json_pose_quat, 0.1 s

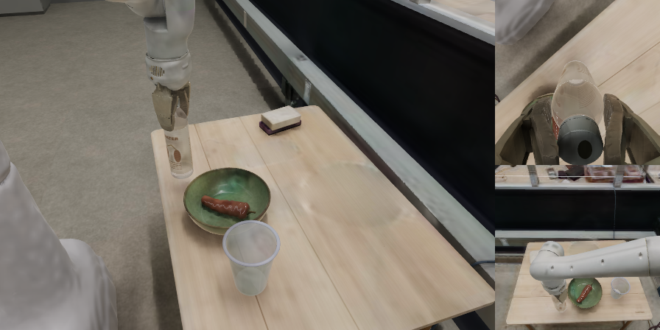R 397 83 202, 0 0 -100, 65 76 0, 55. Camera 334 -622 621, 25 74 -62, 95 -32 0
{"arm": {"position": [0.397, 0.083, 0.202], "rotation": [0.002, -0.347, -0.938, 0.000], "gripper": 0.055}}

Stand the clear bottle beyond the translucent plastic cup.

{"arm": {"gripper": 0.014}}
